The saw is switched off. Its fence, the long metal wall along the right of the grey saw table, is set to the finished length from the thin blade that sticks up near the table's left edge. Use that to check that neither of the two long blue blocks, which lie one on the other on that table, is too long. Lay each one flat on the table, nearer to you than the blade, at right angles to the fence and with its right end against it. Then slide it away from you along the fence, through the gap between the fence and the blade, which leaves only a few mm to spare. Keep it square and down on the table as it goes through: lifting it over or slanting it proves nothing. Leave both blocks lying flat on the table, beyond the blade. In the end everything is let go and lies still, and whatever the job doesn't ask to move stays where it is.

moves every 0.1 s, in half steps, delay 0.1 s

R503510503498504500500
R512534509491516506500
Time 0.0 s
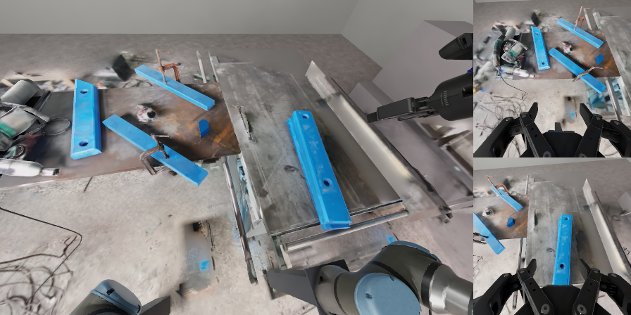C557 R599573327492586550599500516088 L386575286493588547598498518088

R526572516482532512500
R542612521474550519500
R558644519467566524500
R575668511461580528500
R589682495458590530500
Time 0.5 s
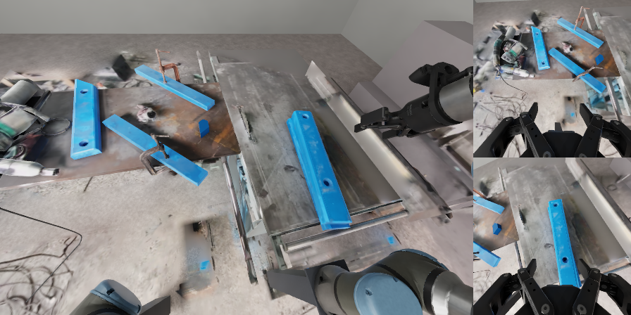C557 R607594330495593536597512481088 L386575286493588547598498518088

R595690476456596531500
R597690457456598533500
R591680440458598532500
R580664428460594530500
R564640423463586527500
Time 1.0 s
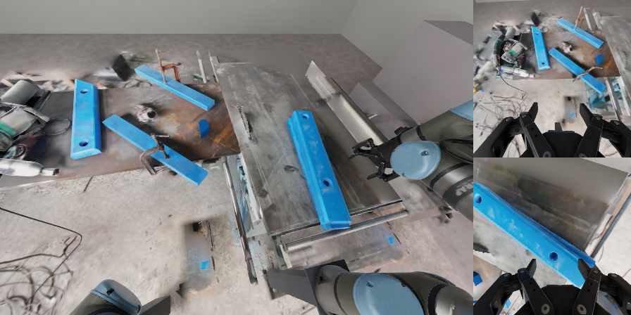C557 R628636322487599509553514416088 L386575286493588547598498518088

R549614429468572522500
R533584441477556518500
R520552462486534511500
R508522484495516505500
R501506498
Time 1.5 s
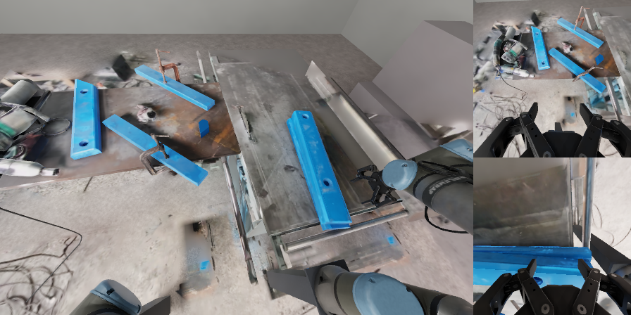C557 R637656309474597498508501400088 L386575286493588547598498518088

hold
hold
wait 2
R500510498
R499524496499500502500
R499534494499500504500
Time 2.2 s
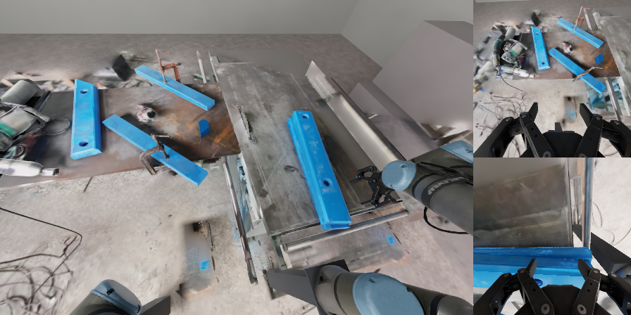C557 R637658309474597498507500400088 L386575286493588547598498518088

R499534496499498506500
R501532496
R501534496499498504500
R499534494
R499532496499500504500
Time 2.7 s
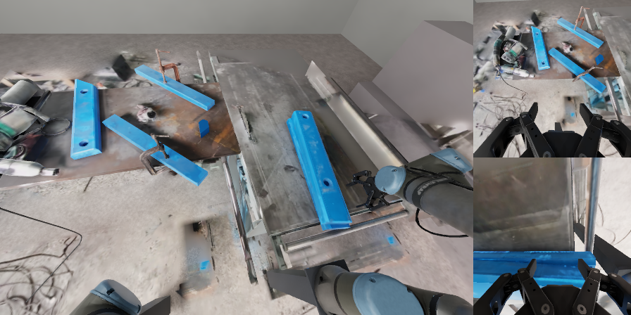C557 R637665308471596498508500400088 L386575286493588547598498518088

R497530497499500504500
R498532499499500506500
R496534499499500506500
R496534499499500506500
R494534499
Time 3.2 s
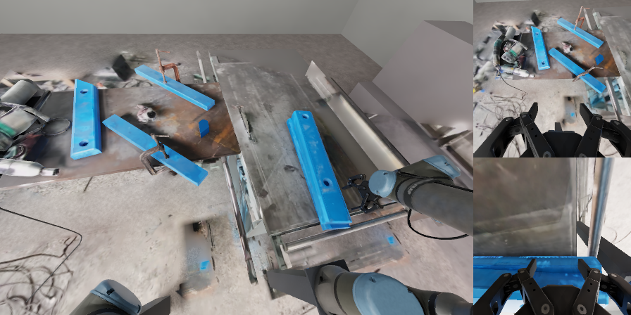C557 R636672308467594497508500400088 L386575286493588547598498518088

R494534499499500504500
R496528499
R493524497
R489520498
R487516499
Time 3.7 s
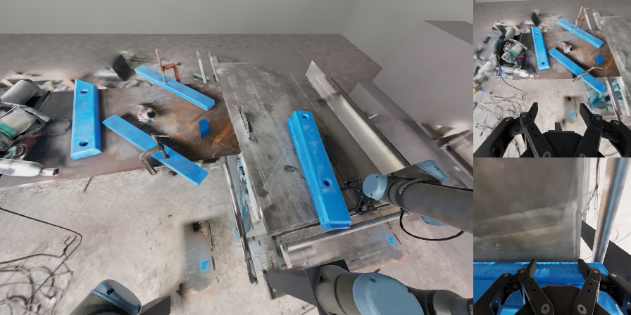C557 R635679308465594497508500400088 L386575286493588547598498518088

R487508499
R489504498
R489502498
R492500500
R492500500500502502500
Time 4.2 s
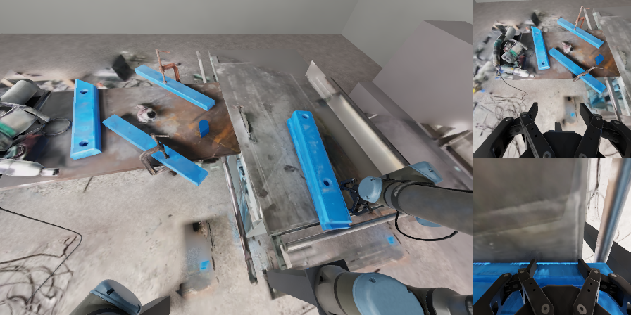C557 R632680307465594497508500400088 L386575286493588547598498518088

R492500500
R489500498
R489500496500502500500
R485500497
R485500497500504500500
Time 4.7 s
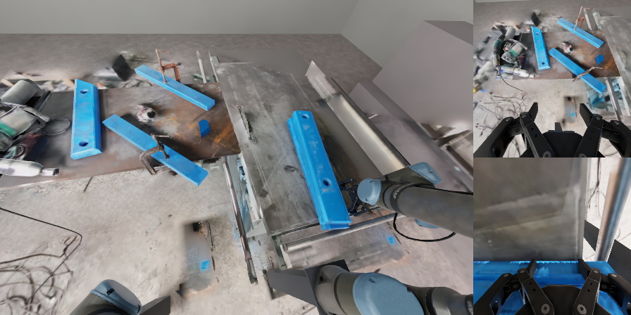C557 R630680307464593498507500400088 L386575286493588547598498518088

R483500498
R481500496500504500500
R479500497500504500500
R474500496500506500500
R472498496498506500500
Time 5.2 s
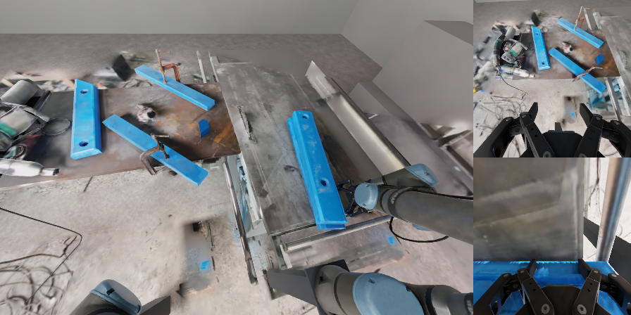C557 R627680306465594499504500400088 L386575286493588547598498518088

R469498497499508502500
R467498498500508502500
R464500496500508500500
R464500496500506500500
R475500498
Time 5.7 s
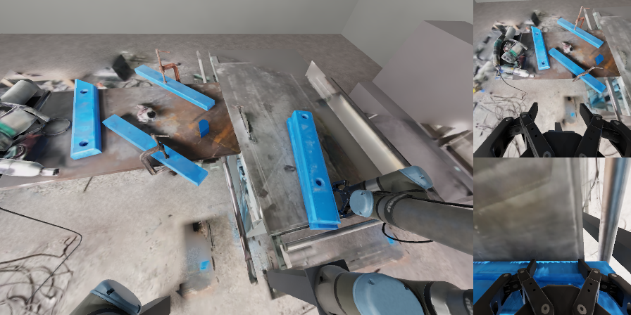C557 R620680306465594501498500400088 L386575286493588547598498518088

R475500498500506500500
R473500498500506500500
R465500498500508500500
R465500500500506500500
R473498500
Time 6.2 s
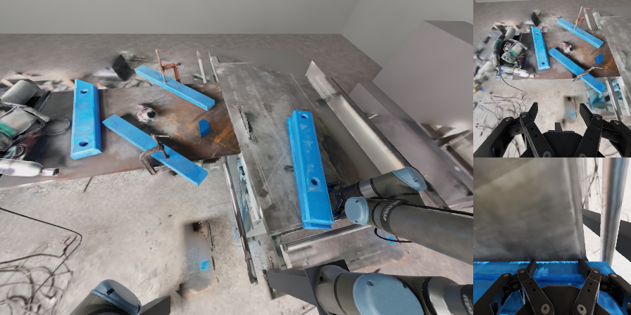C557 R614680305465594502493500400088 L386575286493588547598498518088

R475498500500506500500
R473498500500506500500
R465500500500508500500
R465500500500508500500
R475500500500506502500
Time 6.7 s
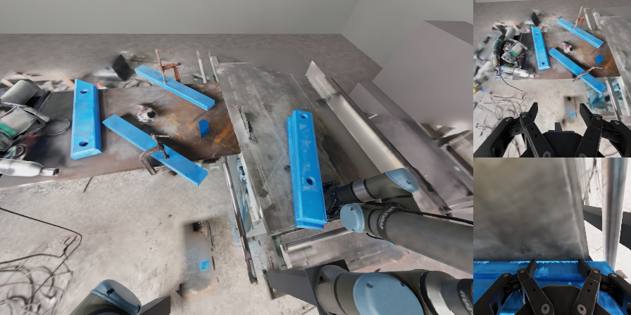C557 R607680305466594504488500401088 L386575286493588547598498518088

R473500500500506502500
R472498503500506500500
R464500502500508500500
R466498502500506500500
R476500502
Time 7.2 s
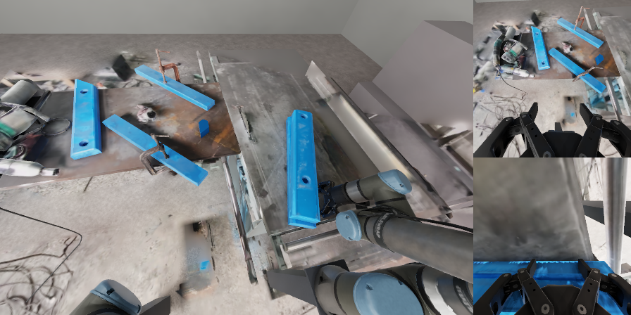C557 R601680305466594506483500401088 L386575286493588547598498518088

R476500502500504500500
R474500502500506500500
R464500502500508500500
R466500502500508500500
R474500504
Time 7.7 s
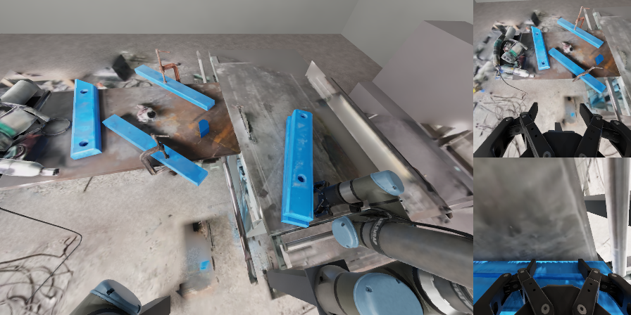C557 R595680306466594508478500402088 L386575286493588547598498518088

R476500504500506500500
R472500504498506500500
R464500504500508500500
R466500506500506500500
R476500504
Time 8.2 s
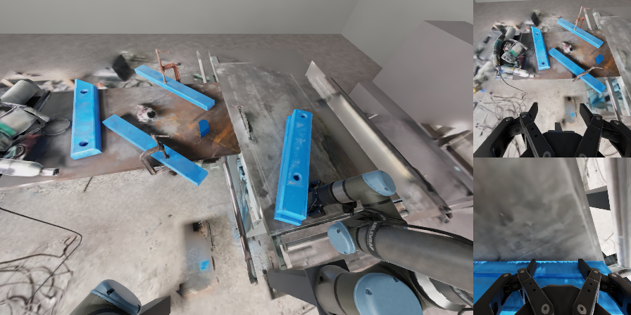C557 R588680307467594509473500404088 L386575286493588547598498518088

R477500506498506500500
R471500507500506500500
R465500508500508500500
R465498508500506500500
R477500506
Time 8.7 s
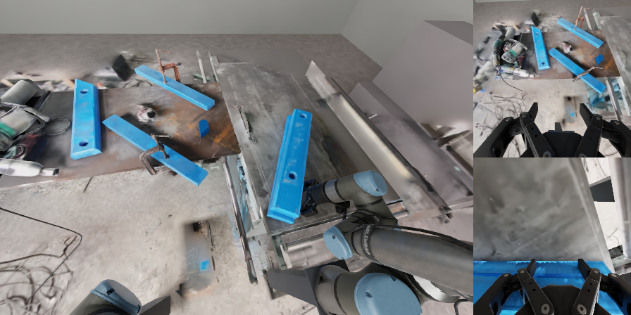C557 R582680308468594511469500405088 L386575286493588547598498518088

R475500506500506500500
R473500508500506500500
R463498509500508500500
R465498510500508500500
R473498508
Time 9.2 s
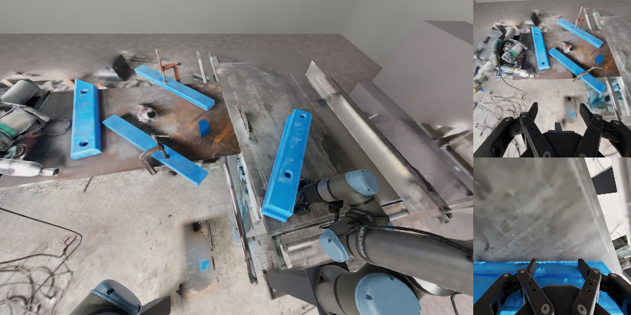C557 R576680309469594512464500407088 L386575286493588547598498518088

R476498510500506500500
R474500510500506500500
R466498512500508500500
R466500512500506500500
R474498510
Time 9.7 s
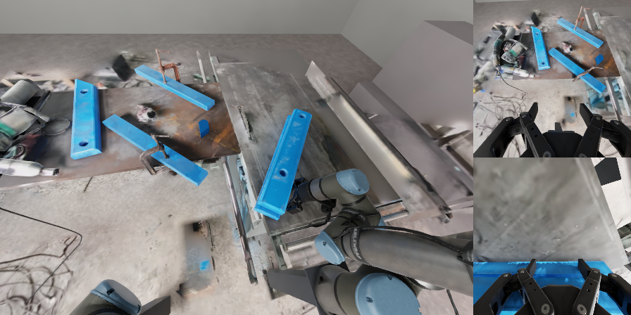C557 R570680311470594513459500409088 L386575286493588547598498518088

R474500510500504500500
R474498510500506500500
R464498515500508500500
R466498514500508500500
R474500510
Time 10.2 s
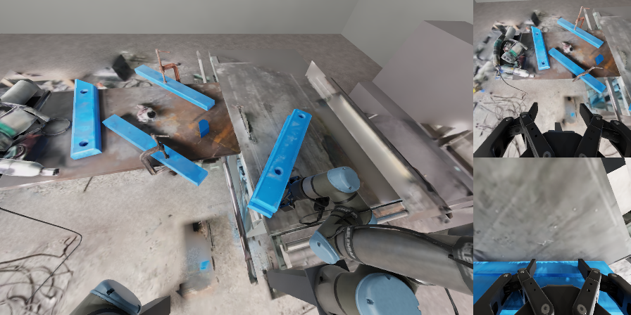C557 R564680313471595514455500411088 L386575286493588547598498518088

R480498509502504500500
R481498508502504500500
R480498509
R483500508500504502500
R487500507
